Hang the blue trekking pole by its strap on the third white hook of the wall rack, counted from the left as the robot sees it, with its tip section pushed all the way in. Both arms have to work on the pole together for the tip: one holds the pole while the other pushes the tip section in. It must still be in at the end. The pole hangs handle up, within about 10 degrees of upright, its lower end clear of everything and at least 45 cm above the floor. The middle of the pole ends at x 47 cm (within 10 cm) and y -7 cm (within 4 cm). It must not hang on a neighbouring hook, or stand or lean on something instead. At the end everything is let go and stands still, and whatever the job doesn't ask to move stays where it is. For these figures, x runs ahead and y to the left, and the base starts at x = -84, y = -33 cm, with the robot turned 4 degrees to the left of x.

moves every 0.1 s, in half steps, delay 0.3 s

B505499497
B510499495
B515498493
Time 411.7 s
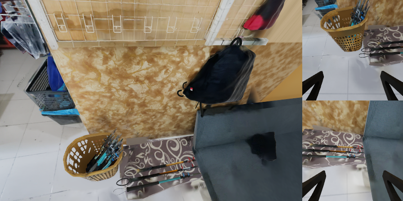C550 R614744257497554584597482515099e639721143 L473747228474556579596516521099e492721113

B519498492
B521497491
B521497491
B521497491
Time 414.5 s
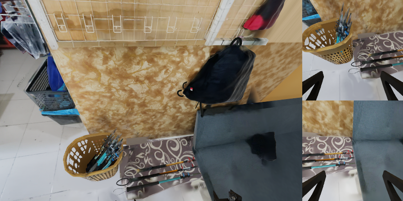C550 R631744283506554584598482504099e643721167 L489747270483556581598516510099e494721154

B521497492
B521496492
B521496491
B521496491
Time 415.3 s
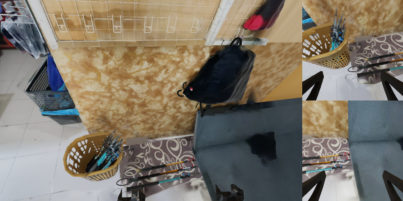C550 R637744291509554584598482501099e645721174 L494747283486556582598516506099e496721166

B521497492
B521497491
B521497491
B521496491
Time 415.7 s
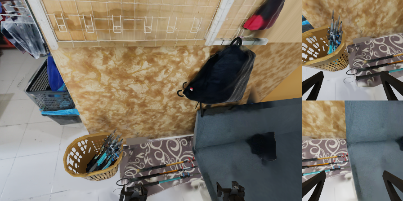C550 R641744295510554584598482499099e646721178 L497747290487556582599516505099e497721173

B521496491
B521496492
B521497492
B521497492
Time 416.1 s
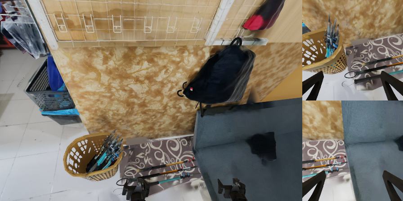C550 R644744299512554584598482497099e648721181 L501747296488556582599516503099e498721179

B521497491
B521497491
B521497491
B521497491
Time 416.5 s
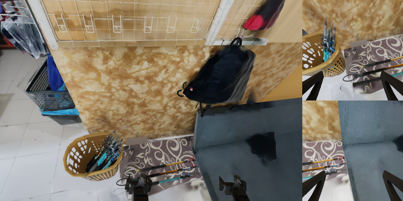C550 R647744303513554583598482496099e649721185 L504747302490556582599516501099e499721185

B521497492
B521497492
B521497492
B522497492
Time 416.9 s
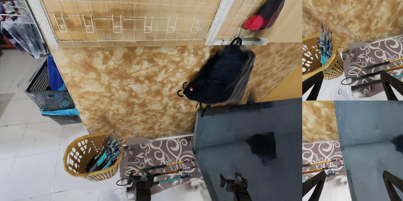C550 R650744306515554583598482494099e650721189 L507747308491556582599516499099e501721191

B522497491
B522497491
B521496491
B521496491
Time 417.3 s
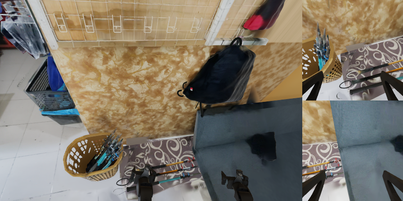C550 R654744310516554583598482492099e651721192 L510747314493556583599516498099e502721198

B521496492
B521497492
B521497492
B521497491
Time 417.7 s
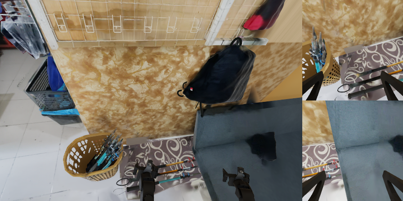C550 R657744313518554583598482490099e653721196 L514747321494556583599516496099e504721204

B521497491
B521497491
B521497491
B521497492
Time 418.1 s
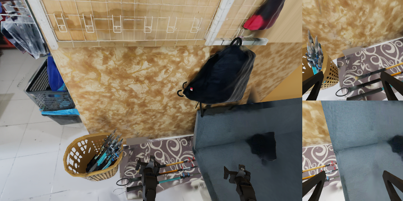C550 R661744317519554582598482489099e654721200 L518747326496556583598516494099e505721210

B521497492
B522497492
B522497491
B522497491
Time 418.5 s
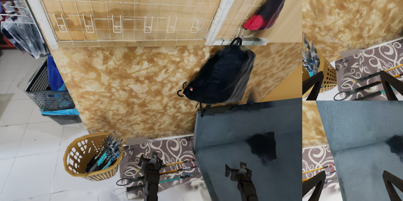C550 R664744320521554582598482487099e656721203 L522747332497556583598516492099e507721216

B521497491
B521497492
B521497492
B521497491
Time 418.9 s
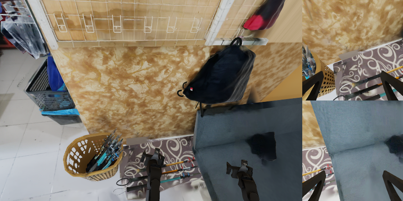C550 R668744324522554581597482485099e657721207 L526747338499556583598516491099e509721222

B516497494
B512498496
B507499498
hold
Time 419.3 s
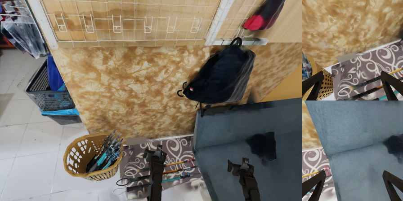C550 R672744327524554581597482483099e659721210 L530747345500556583598516489099e511721228

hold
hold
hold
R494504499501498496461 L500506498499494492461
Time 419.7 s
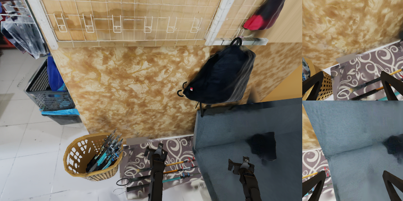C550 R673744328524554581597482483099e660721212 L531747346500556583598516488099e512721231

R488508498503496493461 L502512498500490484461
R477514497505492489475 L503520495498484472474
R471522492504490487495 L509532491495480466494
R468534486502490488500 L507536489495476466500
R470536486502492488500 L506538487493476465500
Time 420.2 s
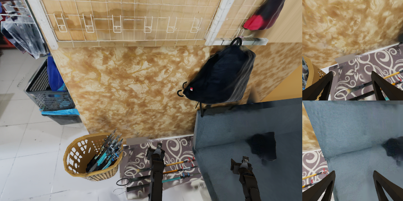C550 R672743329524550583597480484061e660721211 L530747346501555583599509493062e513722230

R468534488502492488500 L506542487493478465500
R464530489504490487500 L503540490493476467500
R462532489502490488500 L504544487492476469500
R464534487502490488500 L508542487493476467500
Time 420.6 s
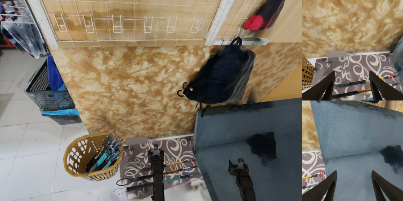C550 R668745329524543587595471488060e659721210 L532752345502557582599485508059e522723228

R462532489502490488500 L510542488493474467500
R462532487502490488500 L507542491493474469500e525502503
R462532489503490490500 L513546490492474469500e519500503
R464534489502490488500 L508550487490478473500
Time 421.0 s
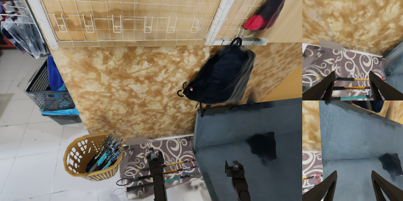C550 R663747328523536591592462492060e659721208 L532760342502560580590465524059e529724226

R466532489504490487500 L514550488492476469500
R464534487503490490500 L516554486490474469500
R464534485502492488500 L516562484488472469500e521500509
R462532487502490488500 L514564482488472471500e512500512
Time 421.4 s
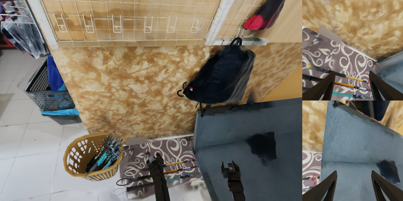C550 R658750328520528594588453495060e658722208 L532768340500563577575449542059e533725227

R462534487503490490500 L511570478485476478500
R464532489502490488500 L513572480484474474500
R466534487502490488500 L519576479484472472500
R464530489502490488500 L523580475482474476500
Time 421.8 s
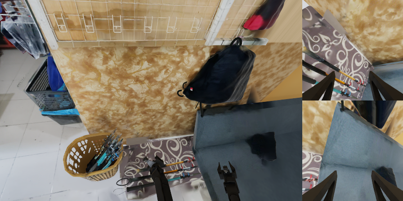C550 R653753328517522596584445498060e657722208 L533779336499568573554439558059e538724228

R474526490499494492500 L519560479486484484500e494498517
R473524492501494494500 L519560479486486484500e487498520
R473518492503494492500 L513566480484486488500
R473524492501494492500 L495566479484482488500
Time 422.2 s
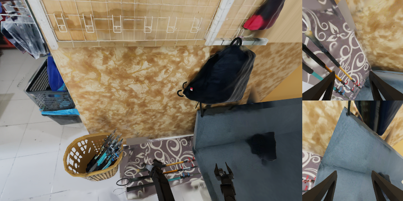C550 R649756327513517598578438500060e656722209 L535792333497575566531438572059e541724232

R471518494503492493500 L499566480484484488500
R473518496503492492500 L501570478482482490500
R473518498503494492500 L502576473480482489500
R471518498503494492500 L504578471480484489500
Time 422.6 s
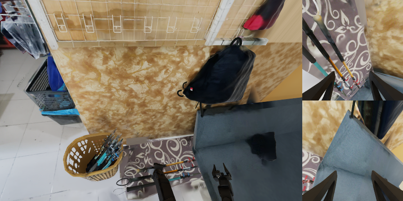C550 R646758326511513599575434501060e654722209 L539803329498581559517442580059e541723237

R471518496501492492500 L503582467479484491500
R474496500503492492500 L507568463476486489500
R482494503503496495500 L509554466480492491500
R488508504 L510538474487498494500e468494547
